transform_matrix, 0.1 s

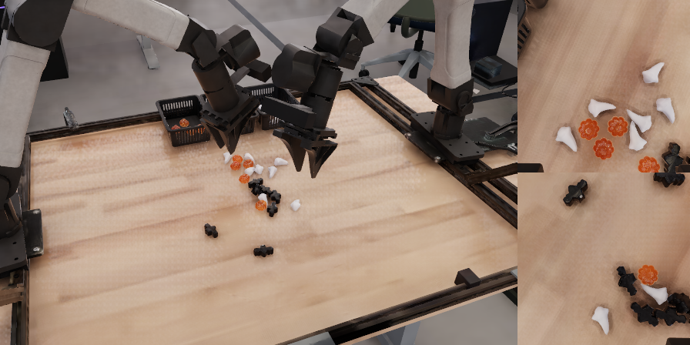R -58 -88 76, -20 36 -91, 87 50 1, 31. L 82 32 72, 16 -36 -92, -92 -40 0, 29. Camera -727 264 595, 77 -29 -57, -35 -94 0
right matrix: -0.457 0.867 -0.199 -0.058 0.790 0.498 0.357 -0.088 0.408 0.006 -0.913 0.076; gripper: 0.031
left matrix: 0.369 -0.915 0.162 0.082 -0.840 -0.403 -0.364 0.032 0.398 -0.002 -0.917 0.072; gripper: 0.029

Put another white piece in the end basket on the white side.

right matrix: -0.459 0.866 -0.200 -0.058 0.789 0.500 0.356 -0.088 0.408 0.005 -0.913 0.076; gripper: 0.033
left matrix: 0.366 -0.916 0.162 0.083 -0.838 -0.400 -0.370 0.032 0.404 0.000 -0.915 0.075; gripper: 0.030
